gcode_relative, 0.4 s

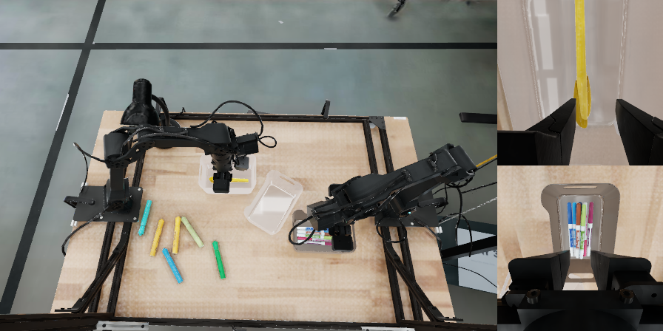R -92 -217 167, 0 0 -100, -100 4 0, 24. L 90 110 89, 0 0 -100, -100 3 0, 27. Camera -321 27 1023, 43 0 -90, 2 -100 1

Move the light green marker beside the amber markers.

T1 G91 G1 X0.0 Y0.0 Z0.0 A0.0 B0.0 C0.0 S24.2
T2 G91 G1 X-90.7 Y54.8 Z19.8 A0.2 B-0.2 C-25.4 S26.5
